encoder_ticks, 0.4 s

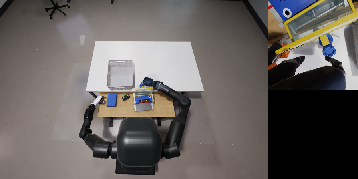R joints -80 -40 82 16 -29 -12 18, 556 -115 147, 22 -10 -97, 38 92 -1, 45, tips -17 90 168, -19 152 180, -22 93 113, -40 97 114, -58 100 109. L joints -18 44 -18 30 6 -12 -16, 451 332 -45, 4 -68 -73, 100 6 0, 0, tips -11 117 153, -11 146 160, 3 107 105, 22 112 108, 41 115 108. Camera 80 18 1116, 40 -1 -92, 0 -100 1
1132,1593,2982,2230,1723,1913,2255,45,-17,90,168,-19,152,180,-22,93,113,-40,97,114,-58,100,109,1841,2545,1846,2390,2113,1914,1863,0,-11,117,153,-11,146,160,3,107,105,22,112,108,41,115,108

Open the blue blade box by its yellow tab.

1133,1520,2989,2156,1682,2021,2295,52,-17,91,168,-19,152,180,-22,93,113,-40,97,114,-58,100,109,1858,2570,1855,2241,2106,2025,1835,0,-11,117,153,-11,145,160,3,107,105,22,112,108,41,115,108
